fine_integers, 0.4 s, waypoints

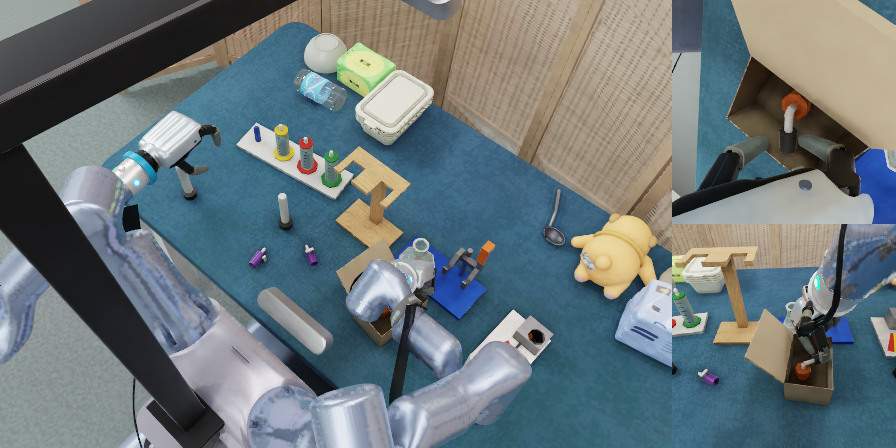R 332 -68 59, -35 -24 -90, 84 35 -42, 29, tips 3 73 131, 5 125 138, -7 87 84, -25 86 81, -44 91 80. L 276 380 200, 48 -25 -84, 87 19 44, 42, tips -1 62 137, 1 126 145, 11 83 87, 29 84 82, 48 90 80. Camera -112 -302 1196, 38 34 -86, 67 -74 0
33152,-6777,5895,-15905,-24408,6060,2890,302,7285,13126,512,12518,13837,-692,8686,8379,-2512,8631,8075,-4428,9098,8021,27565,38044,19958,16982,19439,1847,4237,-59,6191,13690,73,12647,14498,1109,8255,8678,2895,8361,8226,4774,8957,7985

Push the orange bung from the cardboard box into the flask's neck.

33187,-6849,5328,-15878,-24457,6134,2649,303,7267,13130,512,12539,13843,-692,8686,8379,-2513,8630,8083,-4428,9098,8024,27566,38068,19970,16996,19434,1851,3989,-59,6163,13694,71,12677,14503,1108,8255,8677,2895,8361,8224,4775,8957,7988
